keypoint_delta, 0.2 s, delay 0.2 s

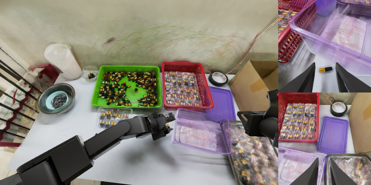R 366 416 152, 2 75 66, 100 0 -4, 20. L 134 560 154, 80 57 19, 23 0 -97, 38. Base. Camera 593, 0 86 50, 100 0 0

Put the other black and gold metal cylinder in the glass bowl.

R500500500496500500505500500 L500507500501499504503499496 B500500500
